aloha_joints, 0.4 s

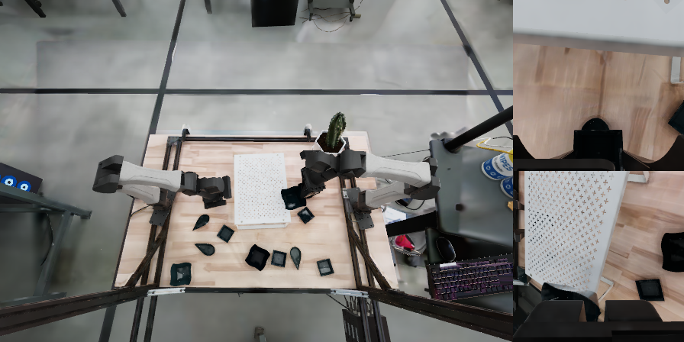R joints -22 78 76 -60 -8 65, -8 -156 228, -5 49 -87, 28 -83 -48, 0. L joints 16 76 42 -33 -1 -4, 18 225 60, 5 -38 -93, -99 -15 1, 58. Camera -252 24 1051, 39 0 -92, 2 -100 0
[0.279, 1.325, 0.728, -0.583, -0.021, -0.072, 0.78, -0.382, 1.354, 1.331, -1.051, -0.140, 1.131, 0.00]

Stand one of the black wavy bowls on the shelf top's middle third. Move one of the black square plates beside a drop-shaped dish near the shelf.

[0.493, 1.314, 0.720, -0.521, 0.128, 0.222, 0.69, -0.451, 1.467, 1.443, -1.021, -0.132, 1.156, 0.00]
